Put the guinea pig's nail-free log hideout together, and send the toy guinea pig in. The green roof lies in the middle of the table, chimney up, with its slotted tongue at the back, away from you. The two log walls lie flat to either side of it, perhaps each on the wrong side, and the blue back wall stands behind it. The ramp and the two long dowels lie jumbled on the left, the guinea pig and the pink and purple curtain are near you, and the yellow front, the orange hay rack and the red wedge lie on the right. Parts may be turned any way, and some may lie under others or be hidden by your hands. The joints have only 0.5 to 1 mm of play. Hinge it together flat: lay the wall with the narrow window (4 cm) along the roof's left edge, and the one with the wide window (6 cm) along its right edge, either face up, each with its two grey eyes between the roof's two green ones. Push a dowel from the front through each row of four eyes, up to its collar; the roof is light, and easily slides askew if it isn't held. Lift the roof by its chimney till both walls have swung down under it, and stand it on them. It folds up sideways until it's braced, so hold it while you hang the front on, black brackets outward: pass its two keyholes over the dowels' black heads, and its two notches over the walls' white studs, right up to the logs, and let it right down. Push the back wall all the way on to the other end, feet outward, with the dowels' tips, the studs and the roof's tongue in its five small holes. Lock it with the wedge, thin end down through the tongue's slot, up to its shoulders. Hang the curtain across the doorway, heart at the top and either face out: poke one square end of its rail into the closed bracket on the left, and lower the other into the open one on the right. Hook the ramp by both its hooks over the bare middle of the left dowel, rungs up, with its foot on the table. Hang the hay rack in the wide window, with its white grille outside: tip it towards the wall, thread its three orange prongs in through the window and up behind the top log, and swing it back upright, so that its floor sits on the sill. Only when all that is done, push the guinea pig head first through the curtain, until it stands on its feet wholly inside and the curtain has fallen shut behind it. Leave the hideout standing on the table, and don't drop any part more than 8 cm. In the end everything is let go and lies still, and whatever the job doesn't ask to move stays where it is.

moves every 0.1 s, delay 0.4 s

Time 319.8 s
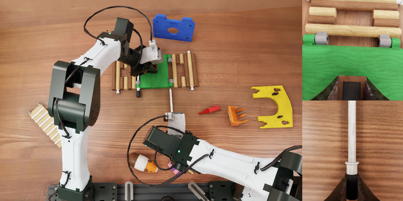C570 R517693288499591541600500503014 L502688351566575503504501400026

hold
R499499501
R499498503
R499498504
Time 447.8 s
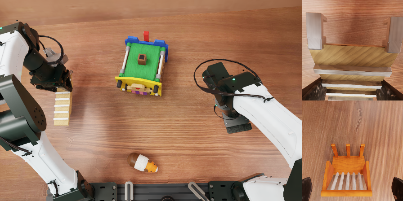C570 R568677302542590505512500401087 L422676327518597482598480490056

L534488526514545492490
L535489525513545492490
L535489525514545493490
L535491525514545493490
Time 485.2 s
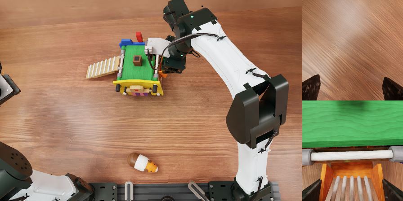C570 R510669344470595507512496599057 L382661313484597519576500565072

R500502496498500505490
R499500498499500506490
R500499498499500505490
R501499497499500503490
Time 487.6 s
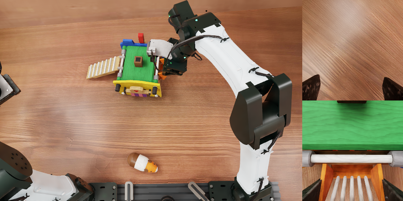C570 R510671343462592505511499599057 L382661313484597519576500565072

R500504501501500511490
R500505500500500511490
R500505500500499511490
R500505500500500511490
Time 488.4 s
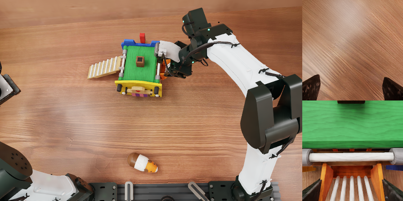C570 R511674344445583508512498599057 L382661313484597519576500565072

R500504500499500507490
R500504500499500506490
R500504500499500505490
R500504500499500505490
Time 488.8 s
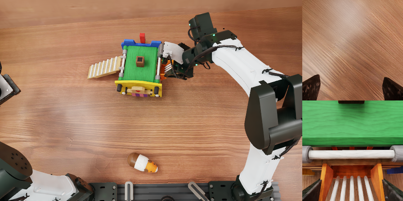C570 R511675344436576509512498599057 L382661313484597519576500565072

R500504500499500503490
R499503500
R499503500
R499503500
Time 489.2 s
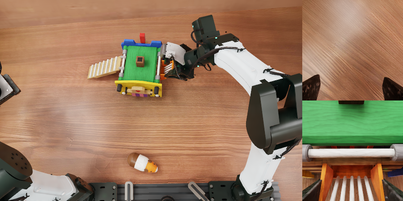C570 R511676344432572509511499599057 L382661313484597519576500565072

R499503500
R499503500
R499503500
R499503500
R499503500
R499503500
R500503500
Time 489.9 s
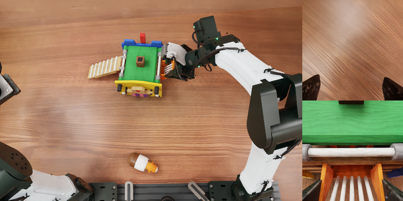C570 R511676344431571509511499599057 L382661313484597519576500565072

R500503500
R500503500
R499503500
R499503500500499501490
R500503500
R501503499499499502490
R502503499499499503490
R502504499
R503504499500499503490
R503503499
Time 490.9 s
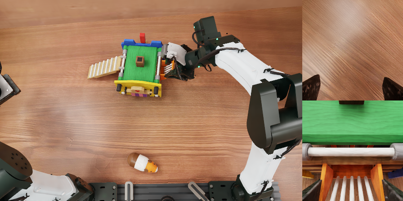C570 R511676344430570509511499599057 L382661313484597519576500565072

R503503499
R502503499
R501503499
R501503499
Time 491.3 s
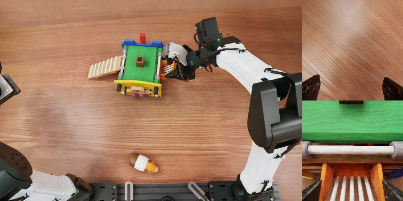C570 R512677344427568508511500599057 L382661313484597519576500565072

R502502499
R501502499
R501502499
R501502499
R501502499
R501502500
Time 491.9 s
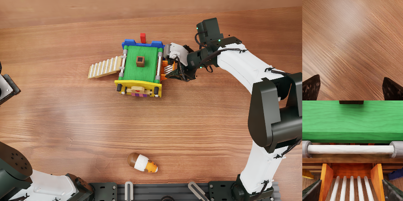C570 R512677344426567508511500599057 L382661313484597519576500565072

hold
hold
hold
hold
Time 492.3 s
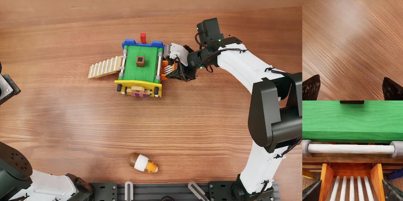C570 R512677344426567508510499599057 L382661313484597519576500565072

R501501500499501500518
R501501500499501500518
R501501500499501500515
R502503501
R503504501500501497500
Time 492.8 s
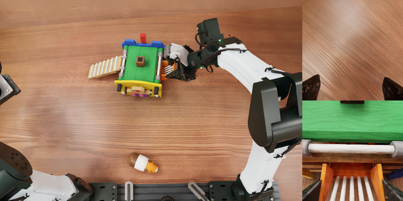C570 R512677344426567508510499600058 L382661313484597519576500565072

R503504501500501497500
R504496504501501498500
R504488506503501498500
R510478505503501499500
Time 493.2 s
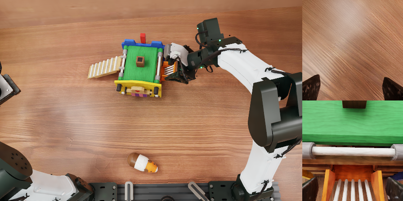C570 R511676343425565507509500600074 L382661313484597519576500565072

R515469505504501499500
R520464503505500500500
R522460501506499500500
R514465503508498501500
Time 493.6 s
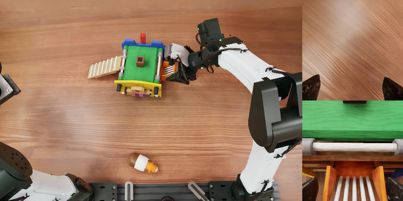C570 R513677343426567506510502599074 L382661313484597519576500565072

R505472506509498501500
R498478505508498501500
R497480503507498501500
R497480503506499501500
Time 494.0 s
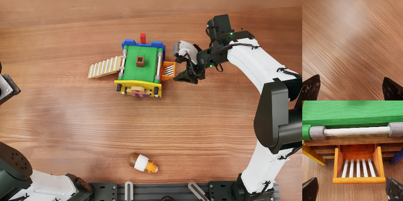C570 R520672341427569504512507599074 L382661313484597519576500565072

R498480503506499502500
R498483503505499501500
R498488502504499501500
R498496500
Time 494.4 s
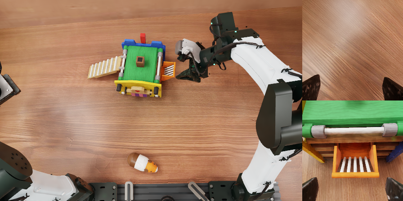C570 R521671342427569505511504599074 L382661313484597519576500565072

hold
hold
hold
R499500480494500498500
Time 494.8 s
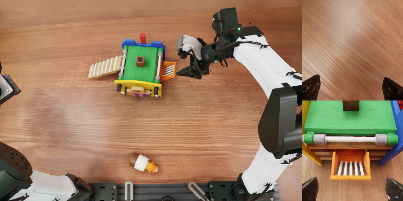C570 R521666343427568509511499599074 L382661313484597519576500565072

R498499460489500495500
R495492443485500491500
R492487438483500487500
R492492435479501481500
R493501433475503475500
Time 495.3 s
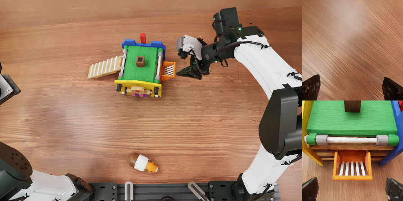C570 R521665340427568507511501599074 L382661313484597519576500565072

R491515437475505468500
R490523443476505462500
R489524449483507458493
R487524454489508456494
